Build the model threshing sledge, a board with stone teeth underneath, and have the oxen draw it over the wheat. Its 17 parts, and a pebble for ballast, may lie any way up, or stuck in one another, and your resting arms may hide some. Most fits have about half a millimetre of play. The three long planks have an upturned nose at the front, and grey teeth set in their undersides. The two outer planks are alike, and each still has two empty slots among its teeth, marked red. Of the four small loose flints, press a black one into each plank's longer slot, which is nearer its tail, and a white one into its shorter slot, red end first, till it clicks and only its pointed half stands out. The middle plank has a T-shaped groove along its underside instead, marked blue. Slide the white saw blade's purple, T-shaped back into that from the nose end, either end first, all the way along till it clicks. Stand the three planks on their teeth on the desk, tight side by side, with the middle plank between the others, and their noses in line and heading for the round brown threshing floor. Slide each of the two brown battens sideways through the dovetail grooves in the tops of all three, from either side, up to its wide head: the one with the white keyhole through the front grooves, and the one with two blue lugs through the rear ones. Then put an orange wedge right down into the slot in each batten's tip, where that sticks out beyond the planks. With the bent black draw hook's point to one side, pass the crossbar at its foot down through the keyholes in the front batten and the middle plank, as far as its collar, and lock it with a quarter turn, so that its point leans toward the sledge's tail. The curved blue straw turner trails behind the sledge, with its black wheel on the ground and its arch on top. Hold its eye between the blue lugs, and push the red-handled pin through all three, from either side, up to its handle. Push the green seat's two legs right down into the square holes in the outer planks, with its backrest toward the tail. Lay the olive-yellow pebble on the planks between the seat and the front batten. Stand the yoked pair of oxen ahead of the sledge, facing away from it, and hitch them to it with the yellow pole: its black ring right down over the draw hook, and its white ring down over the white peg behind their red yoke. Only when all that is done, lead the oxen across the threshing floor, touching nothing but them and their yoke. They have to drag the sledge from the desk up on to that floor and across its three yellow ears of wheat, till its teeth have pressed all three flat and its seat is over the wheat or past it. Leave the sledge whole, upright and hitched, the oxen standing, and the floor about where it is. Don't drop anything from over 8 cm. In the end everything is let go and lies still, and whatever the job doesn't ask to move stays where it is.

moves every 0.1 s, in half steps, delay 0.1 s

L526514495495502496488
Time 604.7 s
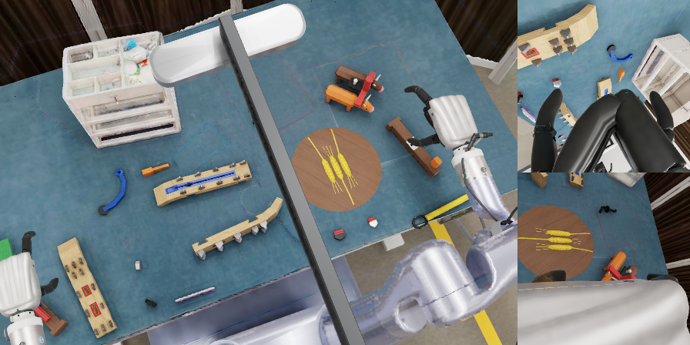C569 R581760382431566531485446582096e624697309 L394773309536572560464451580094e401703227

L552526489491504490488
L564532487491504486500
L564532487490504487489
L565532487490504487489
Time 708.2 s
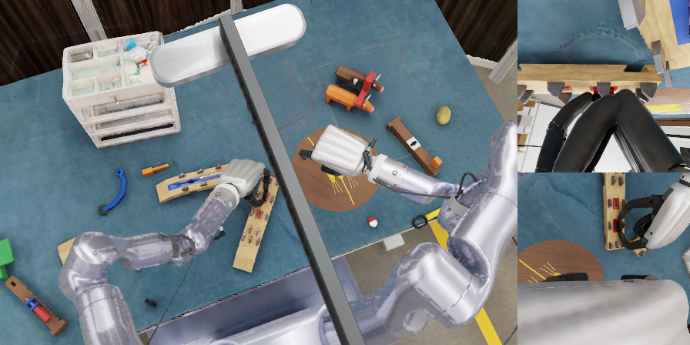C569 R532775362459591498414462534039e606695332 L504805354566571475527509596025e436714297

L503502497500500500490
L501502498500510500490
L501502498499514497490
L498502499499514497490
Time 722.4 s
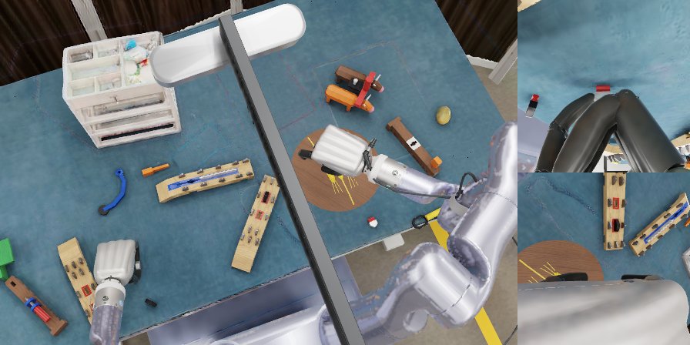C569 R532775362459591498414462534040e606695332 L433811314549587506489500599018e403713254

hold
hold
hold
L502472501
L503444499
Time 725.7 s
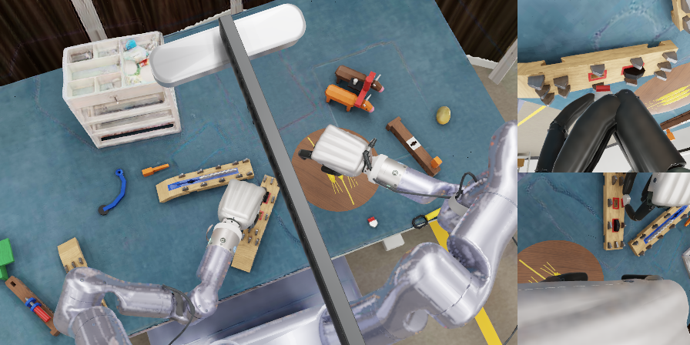C569 R532775362459591498414462534040e606695332 L501800343552585499530482594017e431727286

L504516500e514502508
L504508501
L503502499
hold
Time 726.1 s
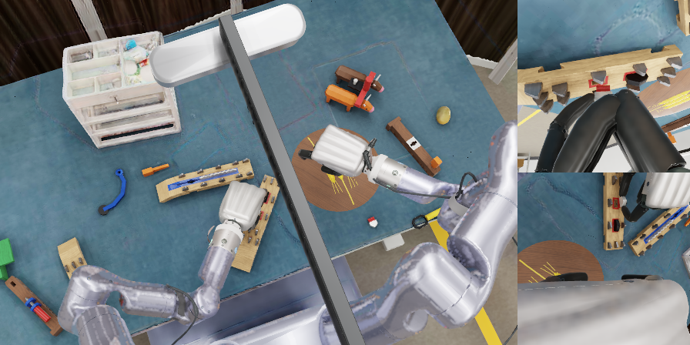C569 R532775362459591498414462534040e606695332 L502801343552585499530482594017e432727286

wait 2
L501506496498504499490
L502512494497506501490
L498514499
L497510501
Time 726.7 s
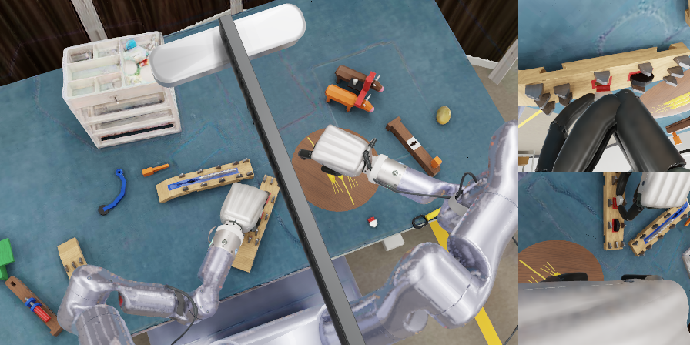C569 R532775362459591498414462534040e606695332 L502803342552586497532484593017e432727286

L499506497
L500502496
L498500495
L498500495
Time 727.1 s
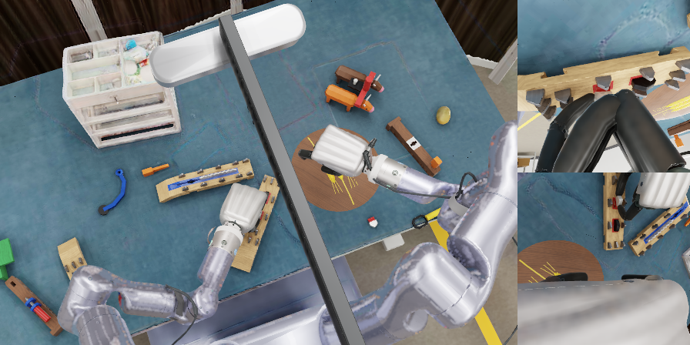C569 R532775362459591498414462534040e606695332 L502804342552586497533484593017e433726287

L499502497487500506490
L499504502472500510490
L502500505466500510490
L502498505466500510490e527426561
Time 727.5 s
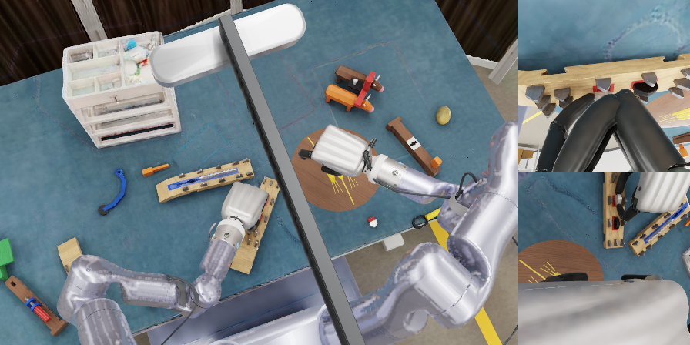C569 R532775362459591498414462534040e606695332 L502805341546587483533501594017e434721291

L503498503481496505490e526454538
L500498504497492503490
L499500502502490501490
L502502501500490500490
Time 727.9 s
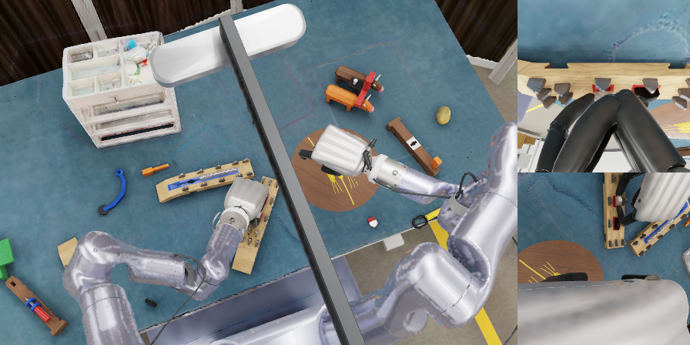C569 R532775362459591498414462534040e606695332 L502805342545587478529509595017e437715297

L502502501500498500490
L501502498498508499490
L499502497498514499490
L496502500500514500490
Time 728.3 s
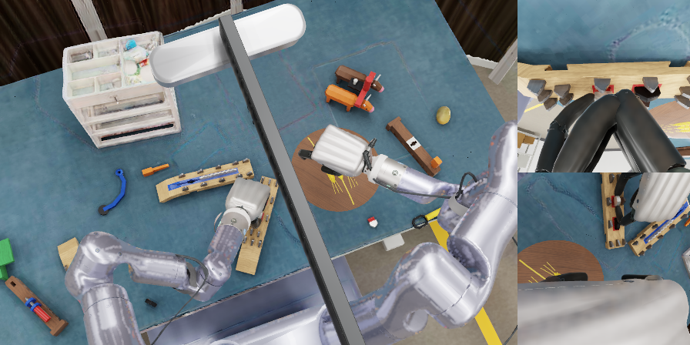C569 R532775362459591498414462534040e606695332 L503805342544586476532509594017e437715297

L495504502501514498490
L495504502499514497490
L496504500499500502490
L494504500500484504490
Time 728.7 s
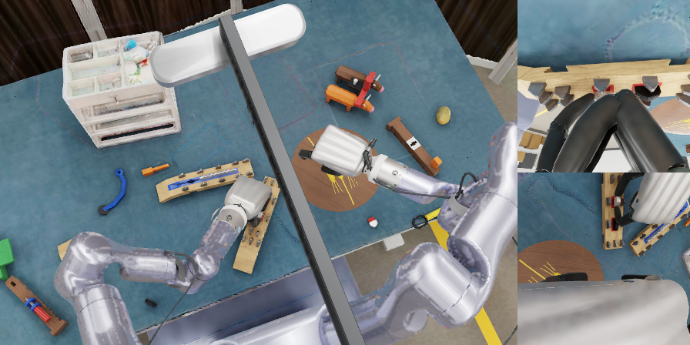C569 R532775362459591498414462534040e606695332 L502805342543586474538509592017e435714297

L499504497499488502490
L503502497
hold
hold
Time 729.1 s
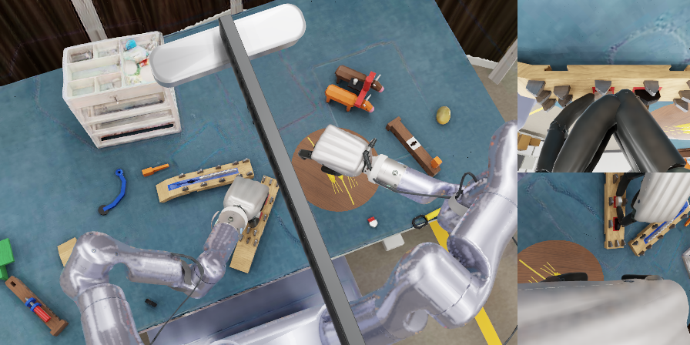C569 R532775362459591498414462534040e606695332 L502805342544587476533510594017e436715297

hold
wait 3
L500502500
L500504500
L500506500
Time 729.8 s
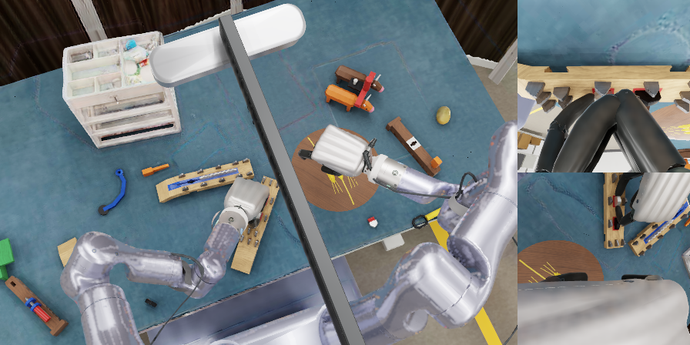C569 R532775362459591498414462534040e606695332 L502806342544587476533510594017e437715297

L500506500
L498506499
L497504497
L497504497
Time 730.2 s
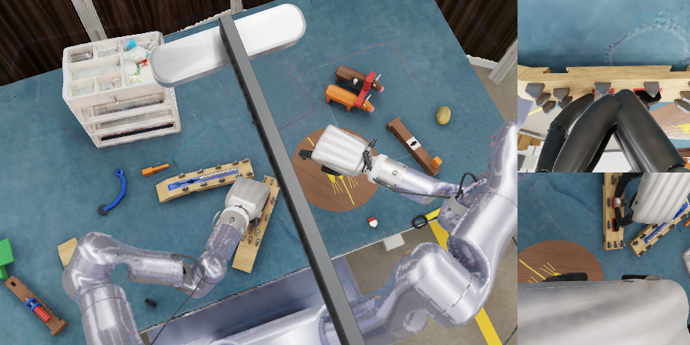C569 R532775362459591498414462534040e606695332 L502806342544587476534509594017e437715297

L497506497
L497504497
L497504497
L497504497
L497504497
L497504497
L497504497
L497504497
L497506497
L497504497
L497504497500498500514
L497502497
L497502497498500499512
L496500499500500500506
L496498500500500500512
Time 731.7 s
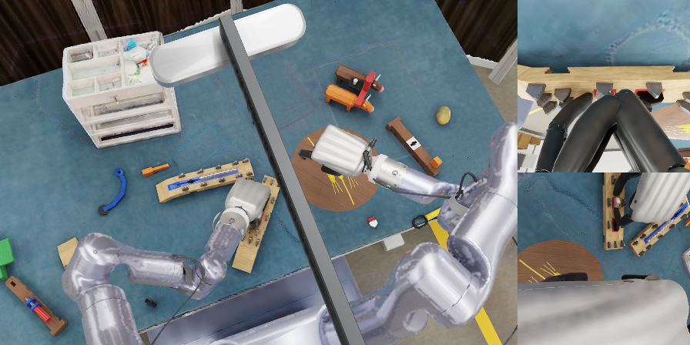C569 R532775362459591498414462534040e606695332 L502806342544586476534509594023e437715297

L495498502499500502512
L496500500499500502507
L496502500
L490490503
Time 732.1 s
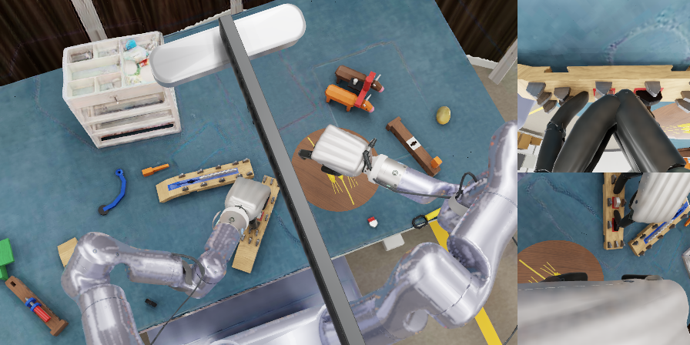C569 R532775362459591498414462534040e606695332 L502806342544586476534509594031e436714297

L485480505
L483474510
L482472512
L488482508
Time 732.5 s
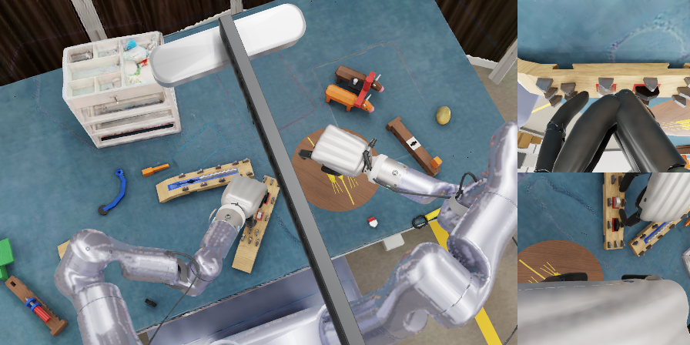C569 R532775362459591498414462534040e606695332 L500802343544586475534510594031e435712297

L493494506
hold
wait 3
R481516488491498494510 L474482494504496500500
R460534477485496490510 L451464487507494499500
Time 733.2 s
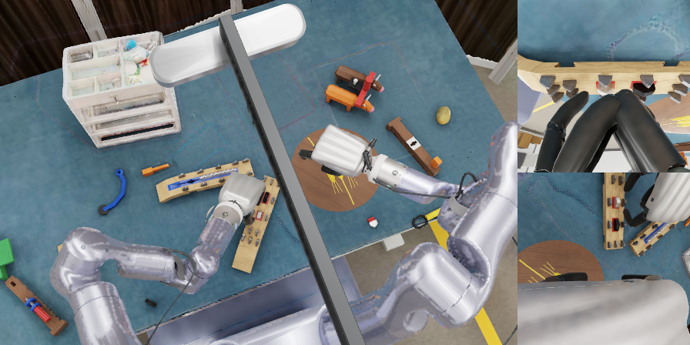C569 R530777360462592494413466535044e605696333 L497798342545587477533508594031e430709296

R452542470483496489506 L436460487509492499500
R452542470481496488511 L434464488510492502500
R452542470481496488511 L431470485508492501500
R453538472483496489507 L431472483509492499500
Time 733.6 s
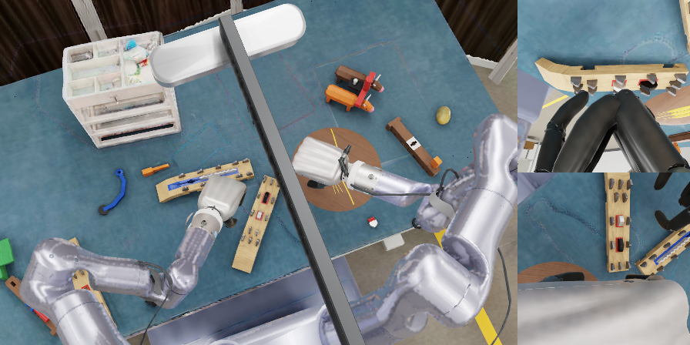C569 R521785355469594483410477536052e599697336 L486792339546587484529502596031e421707290

R452540470481496488512 L427476484511492500500
R451540472481496488512 L428482482509490499500
R452540470481494488508 L426486481509490499500
R452540470483494489506 L426486481511492500500
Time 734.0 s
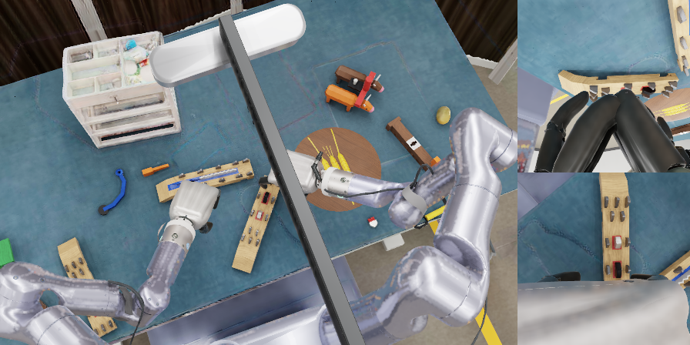C569 R512793349478593470407489535061e591699341 L473787336547588493524495597031e411704280

R453540472483496489505 L426484479510492502500
R455538471483496489500 L433486480508492501500
R473524483490498492500 L456492487504494500500
R488508493 L463492490504496501500
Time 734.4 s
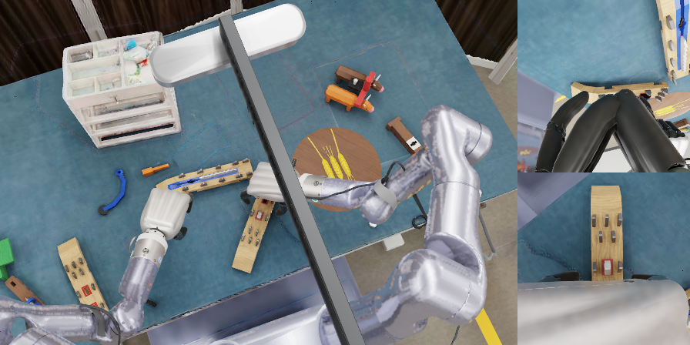C569 R503800344486591460406500533062e582702343 L461785333547588501519489598031e404702270

L470488490504498500500
L465490490504496500500
L471492491
L477494493
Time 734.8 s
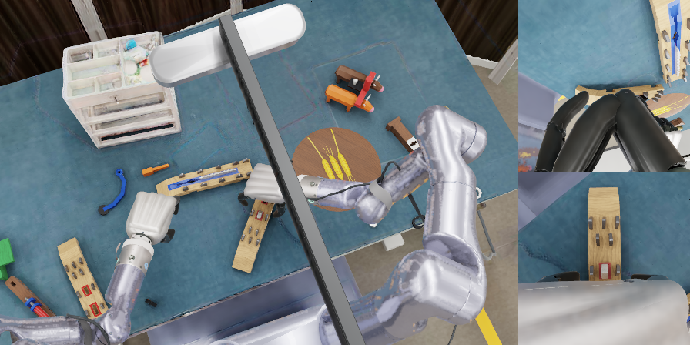C569 R503801344486590460406500534062e581702344 L455782331548588504517486598031e402700265

L483494493502498501500
L485496494
L485496494502498501500
L483494495
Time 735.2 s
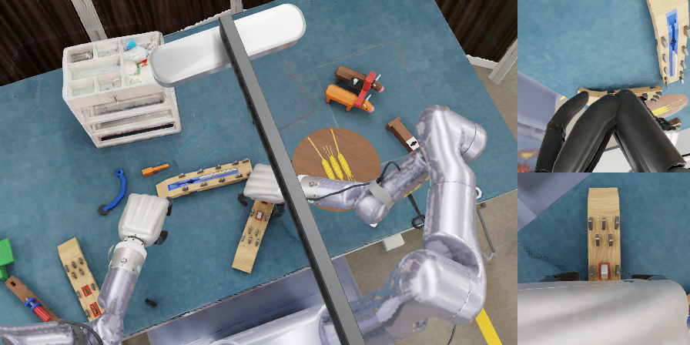C569 R503801344486590460406500534062e581702344 L452781330547588506517485597031e401698262

L485496494503498499500
L491498496
L494502498
hold
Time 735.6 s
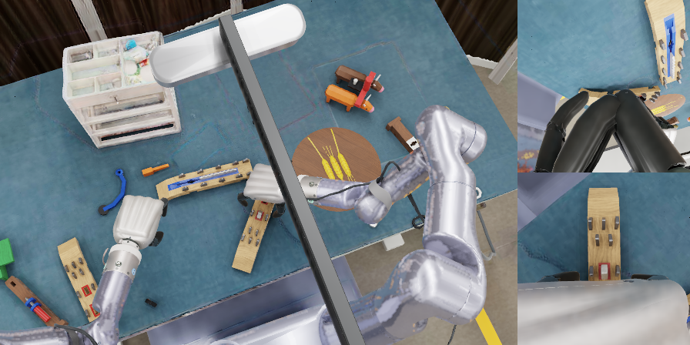C569 R503801344486590460406500534062e581703344 L451781330548587507516484597031e400698260

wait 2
R500514496
R497524490499498502500
R498524488
R502520490
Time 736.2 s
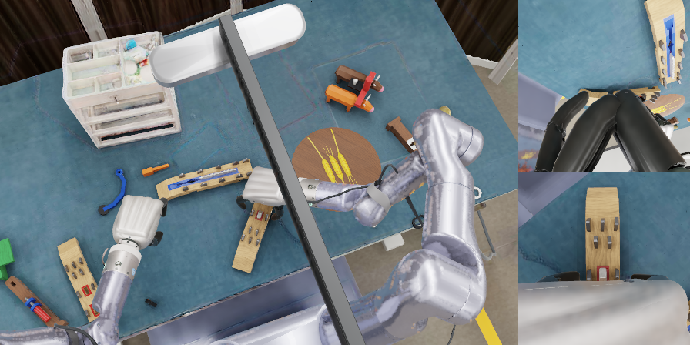C569 R502804343485590459406500533062e580705343 L451781330548587507516484597031e400698260

R502514494
R501512496
R500512496
R500514494
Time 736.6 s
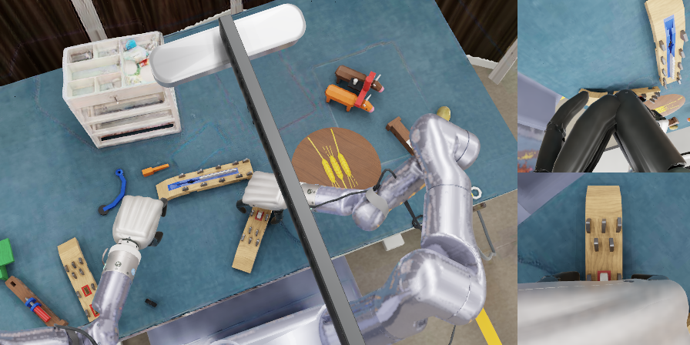C569 R502807341485590459405499533062e580708343 L451781330548587507516484597031e400698260

R501512496
R503506499
hold
R502502501501498498483
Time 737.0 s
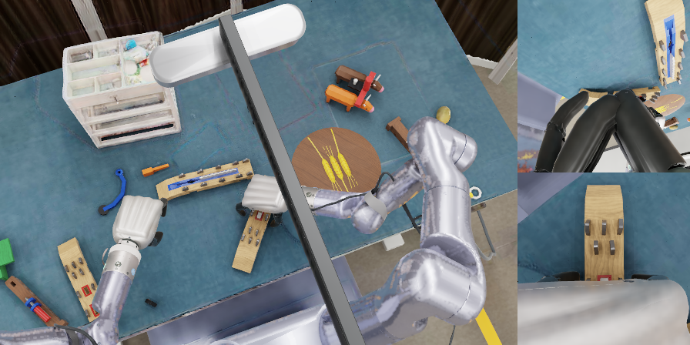C569 R502808341485590459406500533061e580710342 L451781330548587507516484597031e400698260

R502502501501498498483
R502502501500500500483
R504504501500500500491
R504502501500500500460
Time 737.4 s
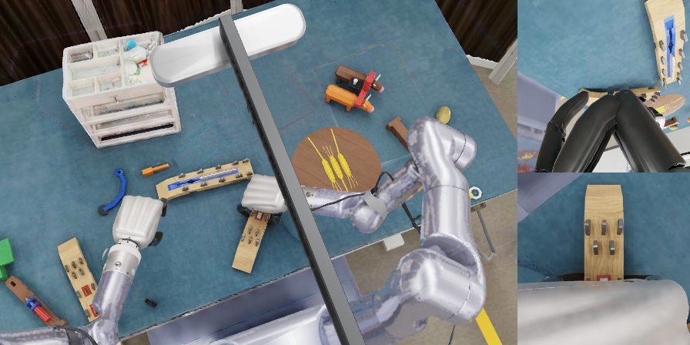C569 R502808341486590459405500532044e579710342 L451781330548587507516484597031e400698260

R504500501500500500461
R504500501500500500461
R503500499501500498461
R504502501
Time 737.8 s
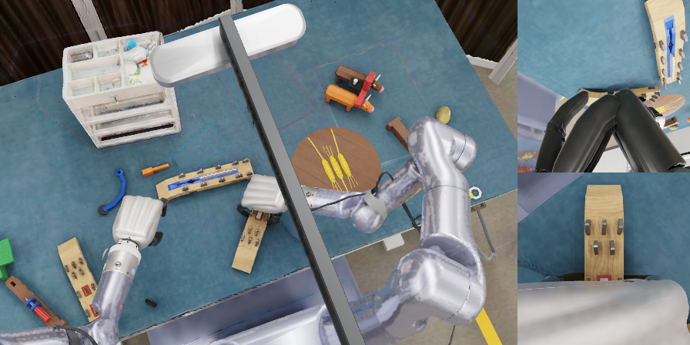C569 R502808341486590459405500532044e579710342 L451781330548587507516484597031e400698260

hold
hold
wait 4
R502472501 L496492494505494487506
R500442500499500502490 L493482491512488475506
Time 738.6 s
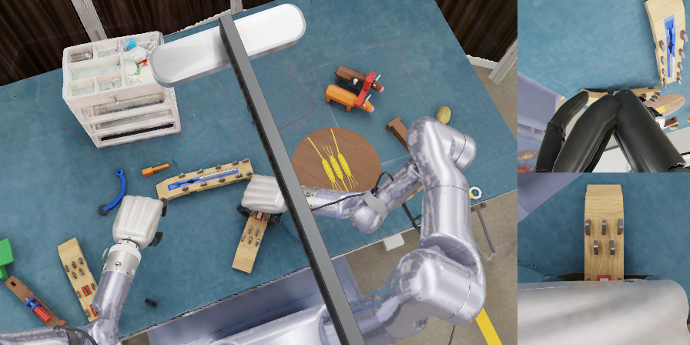C569 R503807340487590459405501532044e580708343 L451780329552585509513482597033e400699258

R474430496491502512490 L487482488514488475508
R456436491482502519490 L489484489512488475507
R463456490485500516490 L492490493509492482505
R463460490487498516490 L493490491509492482506
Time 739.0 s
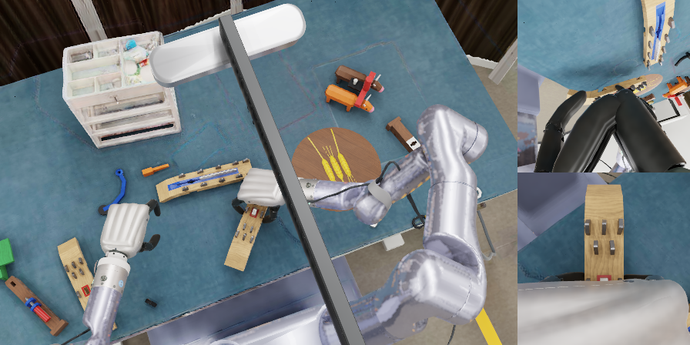C569 R497795339479584450406496533044e581702344 L448776327564574521501472596037e399702249

R454452486479500520490 L495484491512490475506
R462462491487500516490 L494490493509492484505
R462464491487500516490 L495490491510492485507
R452454485478500522490 L497484492514490475506
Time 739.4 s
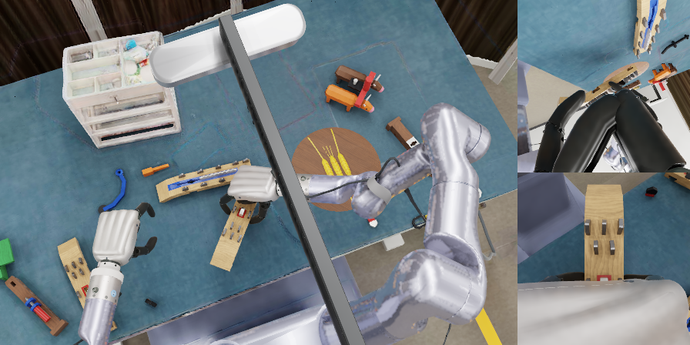C569 R491788336469573439407491536044e582701344 L447773326573561530491465593041e400705244

R460462488487498516490 L495492491509492482505
R460462486487498516490 L497490492509492482507
R449450482478502523490 L495484491512490475506
R458460487486500518490 L496490494509494482505
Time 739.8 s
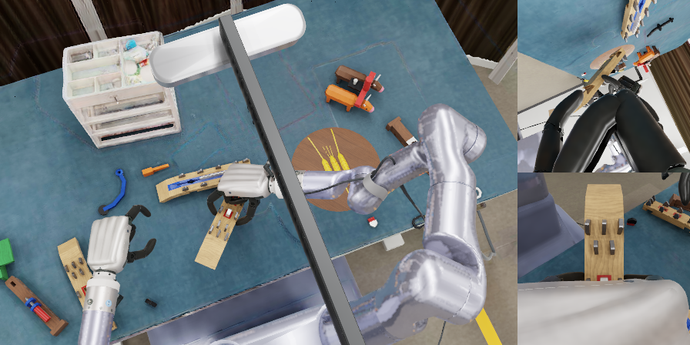C569 R482780334460559430409484539044e580703344 L446770324580545540478461589045e401710240

R458460485486500518490 L496488494509492484507
R450450484478500523490 L495482491512490477506
R458458485484500519490 L497490492509492482500
R460460486486500518490 L496490494509492482507
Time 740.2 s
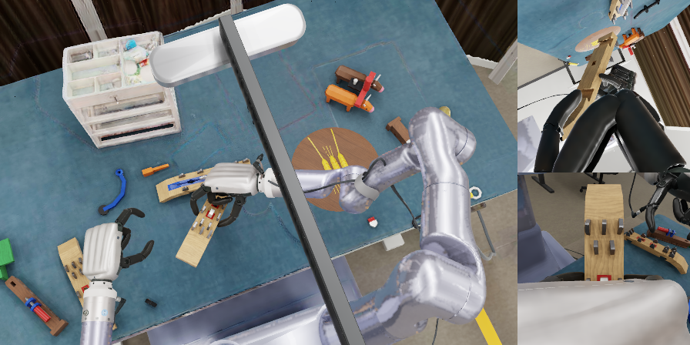C569 R475773331454545424411479541044e577706344 L445768323582532547468458585049e403714236

R452450481478500522490 L497484492512490475507
R460458486486500518490 L496490494509492482505
R461458484484500519490 L499488493509492482506
R451450483478500523490 L495482491512490475506
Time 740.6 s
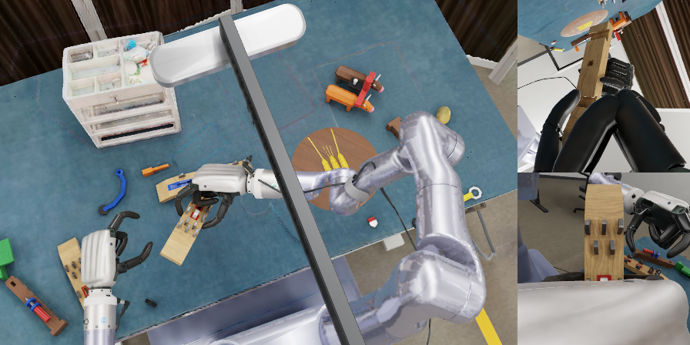C569 R467767329449529419414475546044e574710343 L444765321583515553457458580053e406719234

R459458484486500518490 L496490494509492482505
R464460483484500517490 L498490495509492484500
R460456486480502518490 L496486494511492478500
R461456484484500519490 L496488494510492480500
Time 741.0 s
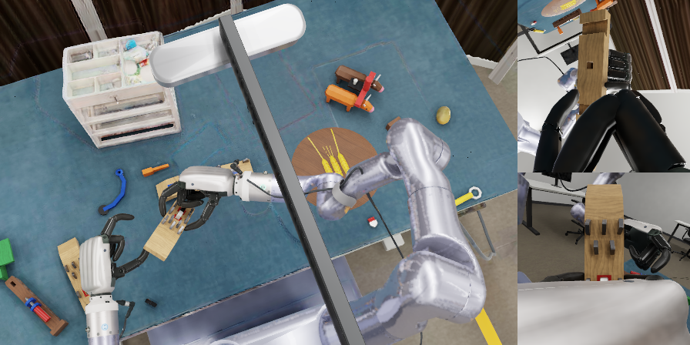C569 R459759325446512417418472549044e569714342 L442762320581499559446460574055e408723232

R478472491490500513490 L499494497506494491500
R481478493494500510490 L501494498505496493500
R480474492492500510490 L499492497504496489500
R480472492491500512490 L499494497504496489500
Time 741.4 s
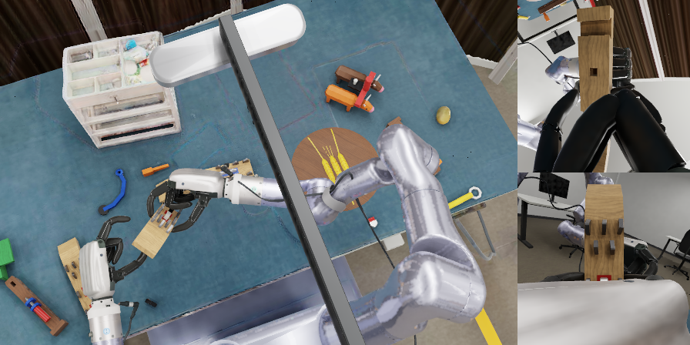C569 R455756324446503416420470551044e566717341 L442761319579491561441461571055e411725231

R483476495492502510490 L499494497505496493500
R485478494494502509490 L499496497504496495500
R488478493493500508490 L498496499503498493500
R487480495493500508490 L498496499503498493500
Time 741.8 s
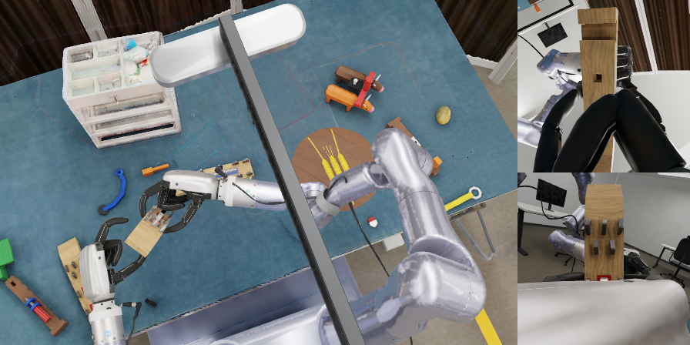C569 R453753323445496417421469553044e564719340 L442760318577485562437463568055e412727230

R486480497494500509490 L498496499502496494500
R489480496495500507490 L500496500
R494486498
R497488497
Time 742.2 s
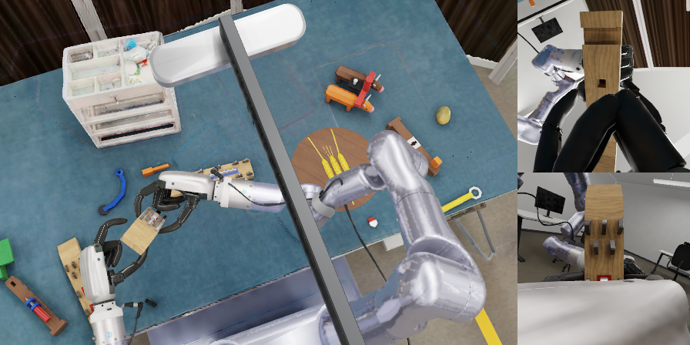C569 R451751323445493417422469554044e563720340 L442759318576483563435464567055e412728230

R497490497
R499490497
R498492499
R498492499
R498492499
R498490499
R498490499
R499492497
R497492497
R498490499
R498490499
R498492499 L512502507501500498500
R499492497 L522502515501502496500
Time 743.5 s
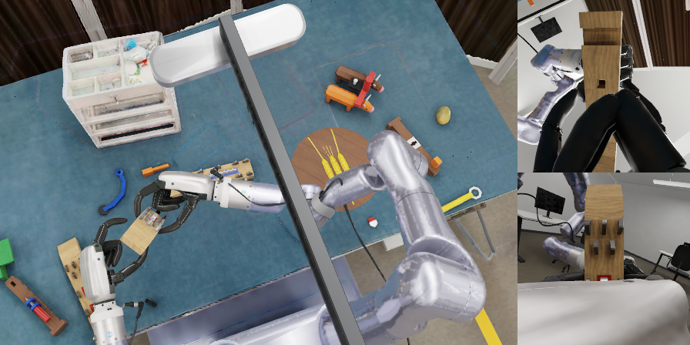C569 R451751323445493417422469554044e563720340 L442759319575482564435464567055e413728230

R499490497 L524502516
R498490499 L518500514
R498492499 L517500511
R498492499 L515498510
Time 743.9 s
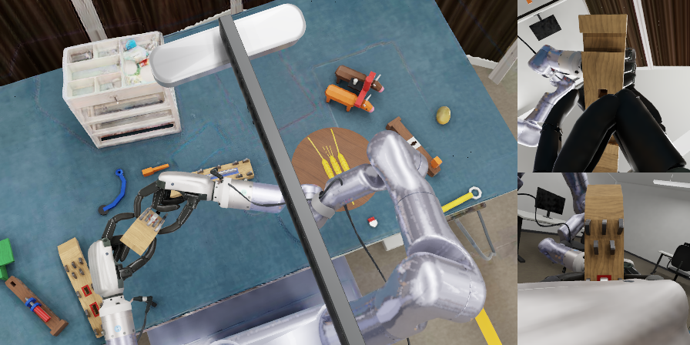C569 R451751322445493417422469554044e563720340 L446759322575481563435464567055e414730232

R498492499 L513498510
R498492499 L512498509
R498490499 L513498510
R498490499 L510498508499500497491
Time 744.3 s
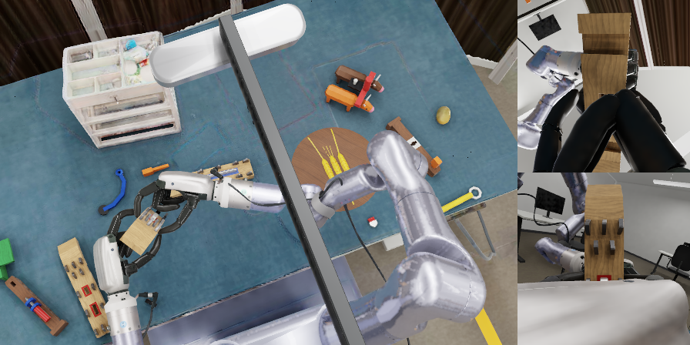C569 R451751323445493417422469554044e563720340 L448759323575481563435464567055e415731233

R498492499 L505498504499500497491
R498492499 L502500501500502500487
R498490499 L502502501500502500489
R498490499 L502502501499500502460
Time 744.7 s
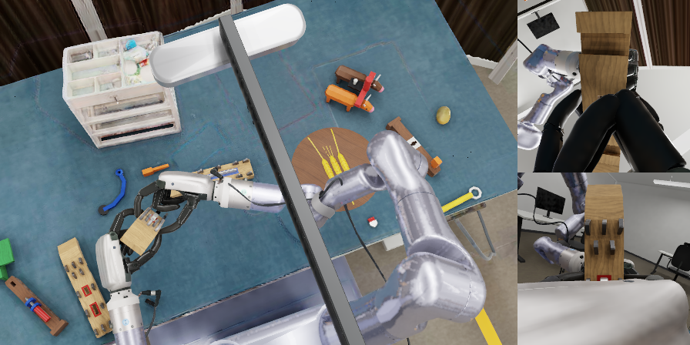C569 R451751323445493417422469554044e563720340 L449759324575480563434465567045e415732233

R498490499 L503502499499500502460
R498490499 L503502499500502500460
R498490499 L501502498500502500460
R498490499
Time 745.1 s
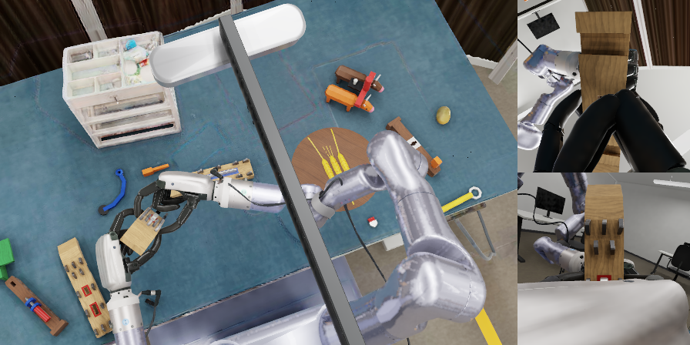C569 R451751322445493417422469554044e563720340 L449759324575480563434465567045e415732233

R498490499
R498492499
R498492499
R498494499
R498494499
R498494499
R499494502
R499494502
R500494500
R500494500
R499494502
R499494502
R498494499501500503514
R498494499501500503505
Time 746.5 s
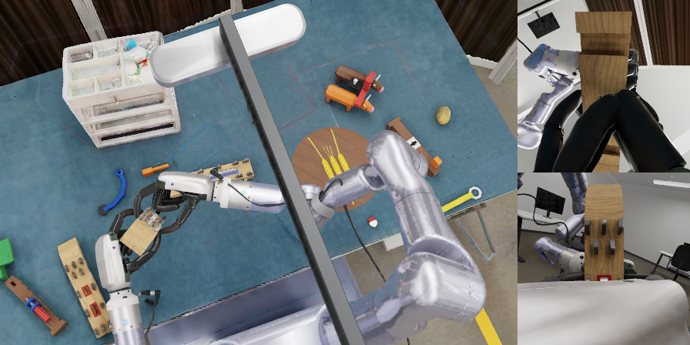C569 R451751322445493417422469554044e563720340 L448759324575480563434465567045e415732233

R500494500499500502515
R499492502499500502514
R499494502501500503508
R499496502 L499494502
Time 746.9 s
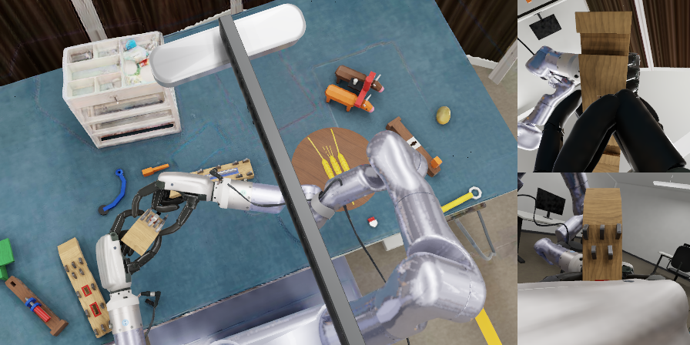C569 R451751322445492417422468554051e563720340 L449760323575481563435465568045e415731233

R510498517 L499494502
R519500529 L499494502
R519504533 L497494501
R511506526 L497494501
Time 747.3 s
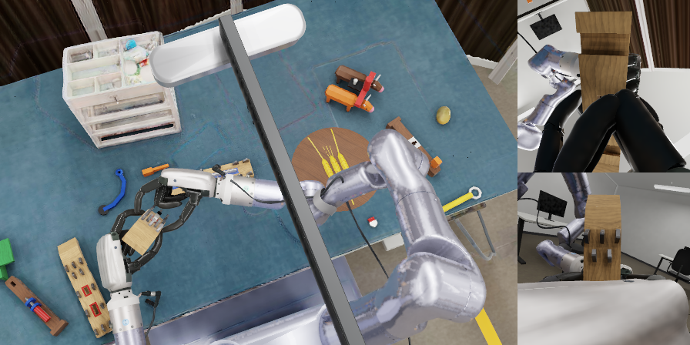C569 R453749326446491416423467554052e563719340 L449760324576482563435466568045e415731233

R510508519 L497492501
R512512513 L496492500
R514512514 L496492500
R512510513 L496492500
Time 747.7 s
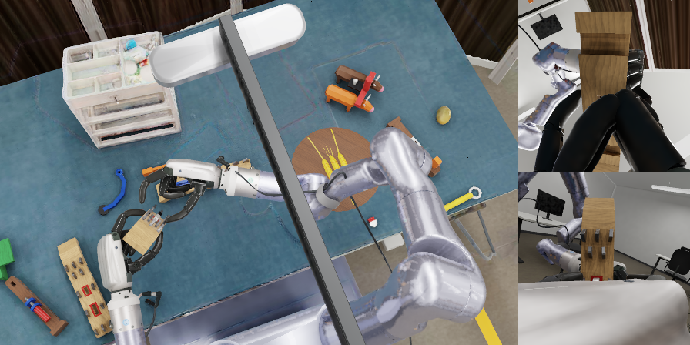C569 R455749329445491417423467554052e564718341 L449760324576482563435466568045e415731233

R510510513 L496490500
R510510513 L496490500
R511510511 L496490500
R508510507 L495490502
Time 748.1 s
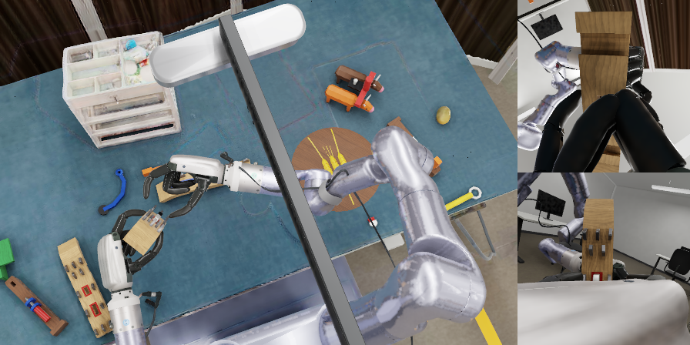C569 R456750331445491417423467554052e565717341 L449760323576482562436466568045e415731233

R505510504 L495490502
R504510501 L496492500
R502508501 L496492500
R503508499 L495490502
